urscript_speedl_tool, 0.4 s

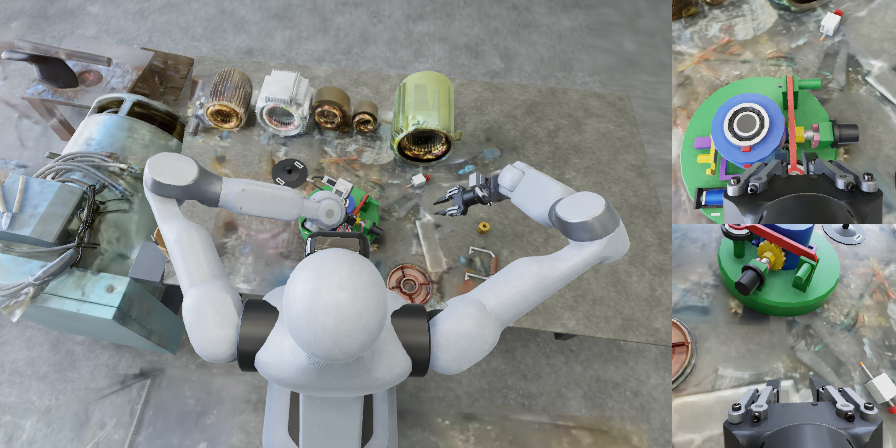R 341 1158 665, -55 82 18, 6 -18 98, 33. L 52 1124 610, 24 88 41, 86 0 -52, 16. Camera 1291, 1 89 46, 100 -1 0

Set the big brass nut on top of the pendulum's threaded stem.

speedl(in_tool([-0.115, -0.011, -0.008, 0.12, -0.29, -0.17]), a=5) # right
rq_move(158) # right
speedl(in_tool([0.000, 0.000, 0.000, 0.00, 0.00, 0.00]), a=5) # left
rq_move(209) # left
